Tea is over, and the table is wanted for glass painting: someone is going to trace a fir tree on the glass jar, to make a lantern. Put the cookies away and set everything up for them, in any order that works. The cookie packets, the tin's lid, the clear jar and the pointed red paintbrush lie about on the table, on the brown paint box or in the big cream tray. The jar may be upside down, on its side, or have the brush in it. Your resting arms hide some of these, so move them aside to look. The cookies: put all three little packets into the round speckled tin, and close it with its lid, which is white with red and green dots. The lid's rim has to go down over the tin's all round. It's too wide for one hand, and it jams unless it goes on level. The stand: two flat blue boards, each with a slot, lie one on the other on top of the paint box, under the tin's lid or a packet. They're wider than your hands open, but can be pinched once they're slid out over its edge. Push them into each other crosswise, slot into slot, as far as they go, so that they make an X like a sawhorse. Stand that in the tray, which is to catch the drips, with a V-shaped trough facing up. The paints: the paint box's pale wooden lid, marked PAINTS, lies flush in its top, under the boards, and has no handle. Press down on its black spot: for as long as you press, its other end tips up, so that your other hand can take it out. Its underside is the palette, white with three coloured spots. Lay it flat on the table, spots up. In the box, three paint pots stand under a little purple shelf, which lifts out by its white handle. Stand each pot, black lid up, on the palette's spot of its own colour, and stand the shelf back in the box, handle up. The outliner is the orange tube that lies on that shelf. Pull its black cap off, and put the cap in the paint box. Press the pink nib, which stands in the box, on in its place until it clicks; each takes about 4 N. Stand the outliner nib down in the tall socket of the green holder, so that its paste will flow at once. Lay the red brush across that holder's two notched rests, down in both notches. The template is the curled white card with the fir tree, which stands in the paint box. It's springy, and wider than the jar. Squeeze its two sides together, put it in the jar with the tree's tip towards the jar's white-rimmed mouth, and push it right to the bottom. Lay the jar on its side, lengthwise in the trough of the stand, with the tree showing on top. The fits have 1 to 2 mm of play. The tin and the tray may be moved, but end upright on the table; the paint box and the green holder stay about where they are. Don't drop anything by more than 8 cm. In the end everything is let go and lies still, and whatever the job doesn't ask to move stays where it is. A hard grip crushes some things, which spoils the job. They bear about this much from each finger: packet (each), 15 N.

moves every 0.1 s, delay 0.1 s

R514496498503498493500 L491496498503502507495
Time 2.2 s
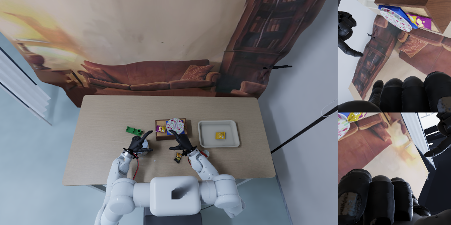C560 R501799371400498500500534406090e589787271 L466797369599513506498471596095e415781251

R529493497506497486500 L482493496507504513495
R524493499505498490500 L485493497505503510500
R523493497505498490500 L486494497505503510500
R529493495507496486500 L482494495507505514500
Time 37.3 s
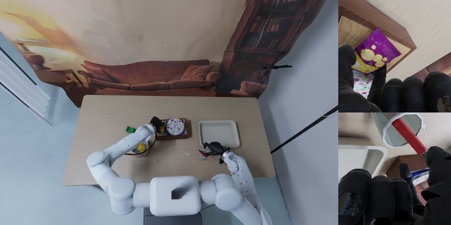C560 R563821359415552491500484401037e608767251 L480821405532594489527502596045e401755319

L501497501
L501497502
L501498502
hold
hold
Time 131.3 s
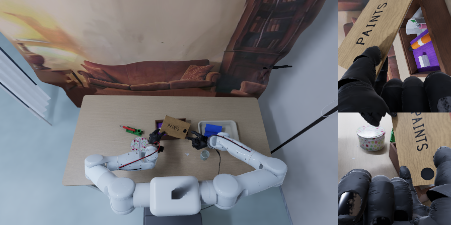C560 R533799376431494572542415533047e627734303 L488796388574480564456558569001e396754314

R505508467501492515494 L503497492514511507500e493502489
R503508466501492515492 L503499492513510506500
R504508467500492515495 L503498493514510506500
R503507467500492515493 L503497493514511507500
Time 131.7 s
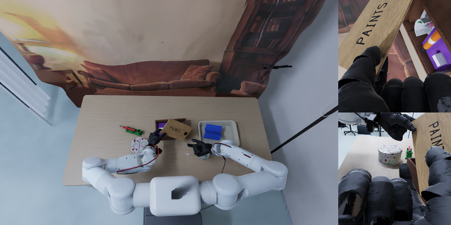C560 R534800363426474562557426537036e628736300 L490794385585476546464537586001e394753312

R503507468501491515494 L503497493514511508500
R502507481500495508500 L503496494514511507500
R502507495 L503496494514511507500
R500502499 L503496494514510507500
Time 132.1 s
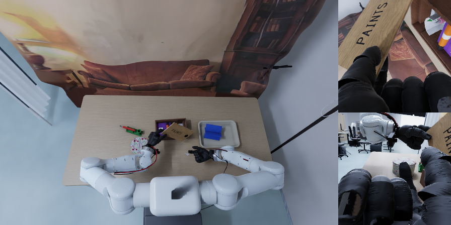C560 R535801355426464556563434541030e627738301 L492791382594478526477514596001e393751311

L503496494514510507500
L503496494514511507500
L503496494514511507500e498499498
L503496494514510507500e499500498
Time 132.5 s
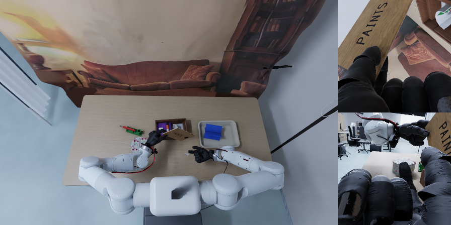C560 R535801355426464557563434541030e627738301 L495788379599484505493492599001e392749312

L502496495514510506500
L503495495515510506500
L504495495515510507500
L505494494514511507500
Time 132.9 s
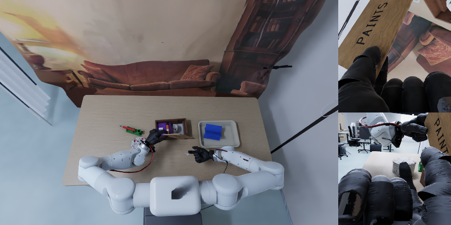C560 R535801355426465557563434541030e627738301 L496786376599495488510471595001e392748312

L505494495514511507500
L504494495515511506500
L505494495515511506500
L505494495515510507500
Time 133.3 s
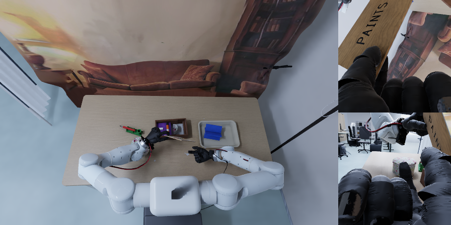C560 R535802355426465557563434541029e627738301 L498783373596509472529454584001e392745315

L505493495515510507500
L505493495514511506500
L505493495514511506500e503498505
L503496498509506503500e501501501
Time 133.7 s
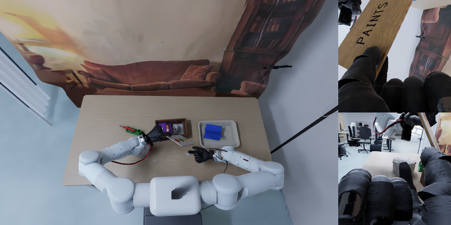C560 R535802355426465557563434541029e627738301 L501781369588526460547442566001e393743317

L502496500507505503500
L503497496509507504500
L504494498510506504500
L504495497509506504500
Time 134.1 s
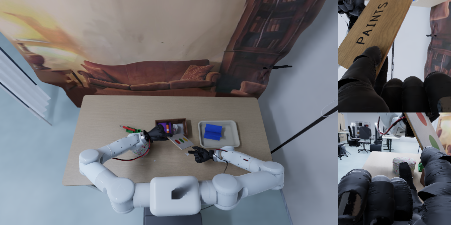C560 R535802355426465557563434541029e627738301 L502779368583535457555437555001e394742319

L504495496509507504500
L504495497510507504500
L503495499506504502500
L501497501
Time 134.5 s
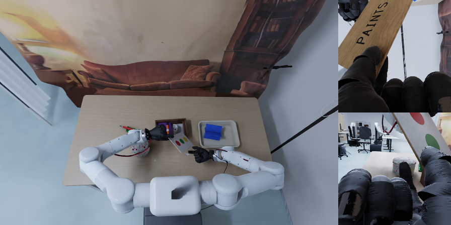C560 R535802355426465557563434541029e627738301 L503778367577545454563435542001e395740320

hold
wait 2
R497501505501499501500
R495503510502498501500
R492502514
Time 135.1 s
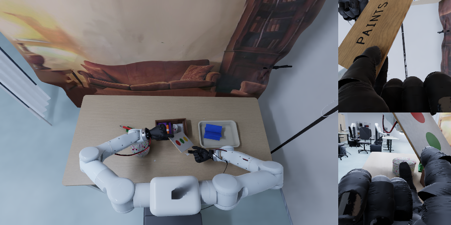C560 R534802356425463556563434541029e626740302 L503778367577545454563435542001e395739321

R491499516
R489497517
R489497517
R493497510500499501472
